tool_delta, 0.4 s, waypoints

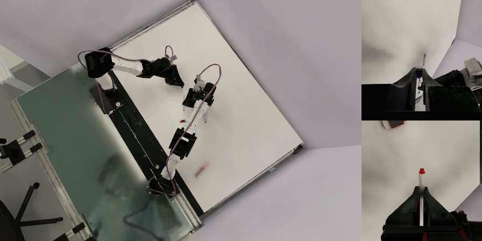R 26 1229 328, -50 79 36, -84 -54 3, 8. L 3 1226 444, 80 60 1, 60 -80 -1, 13. Camera 1318, 0 98 18, 100 0 0

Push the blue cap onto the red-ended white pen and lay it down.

R494513494496498501492 L497511498495499500487
